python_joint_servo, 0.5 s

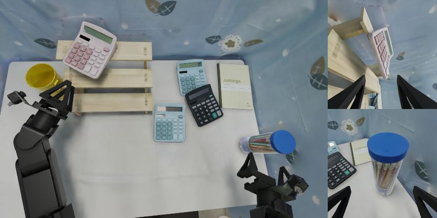R joints 32 2 -16 -125 -9 -17 30, 243 -370 163, 79 -44 -42, -49 -87 0, 99. L joints 9 0 16 85 76 -7 -44, 513 195 186, 87 -49 0, -13 -25 96, 51. Camera 296 -26 663, 26 -10 -96, -9 -99 8
right.servo_j([0.563, 0.041, -0.279, -2.189, -0.157, -0.295, 0.521])
right.gripper.move(0.099)
left.servo_j([0.162, -0.002, 0.273, 1.483, 1.321, -0.127, -0.770])
left.gripper.move(0.051)

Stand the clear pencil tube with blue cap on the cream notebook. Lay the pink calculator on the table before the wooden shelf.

right.servo_j([0.538, 0.057, -0.301, -2.208, -0.160, -0.307, 0.555])
left.servo_j([0.202, 0.006, 0.276, 1.372, 1.493, -0.134, -0.783])
left.gripper.move(0.042)
